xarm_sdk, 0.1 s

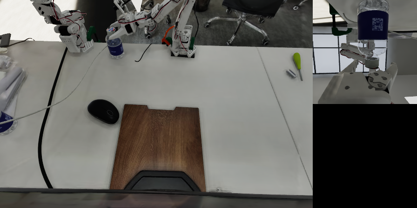R 278 27 113, 97 7 -25, -8 100 0, 66. Camera 30 544 464, 9 -51 -86, -99 -14 -2
arm.set_servo_cartesian([278.3, 27.0, 113.4, -179.1, 75.4, -174.8])
arm.set_gripper_position(470)

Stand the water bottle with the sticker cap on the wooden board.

arm.set_servo_cartesian([285.9, 43.4, 106.7, -179.6, 74.9, -173.5])
arm.set_gripper_position(338)
